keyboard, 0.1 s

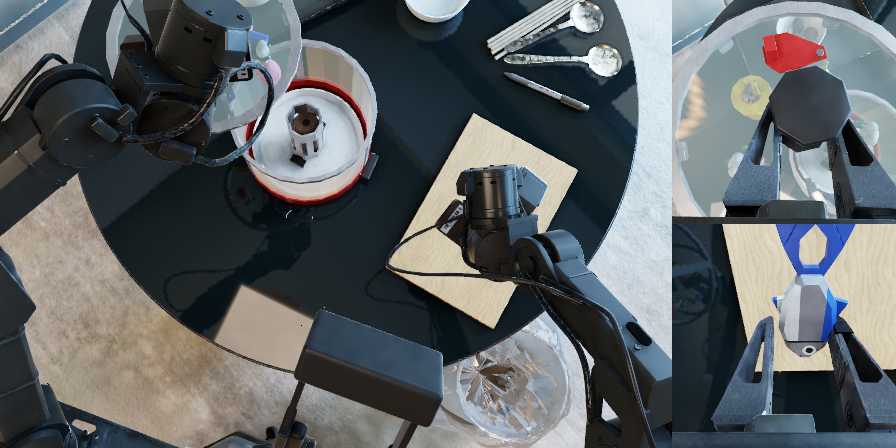R 191 851 129, 5 95 29, 80 14 -59, 32. L -141 578 299, -8 62 78, 100 1 9, 26. Camera 960, 0 99 16, 100 0 0

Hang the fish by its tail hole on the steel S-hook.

R> a10 r6 w3 i3 q2 l1 x4 L> x26
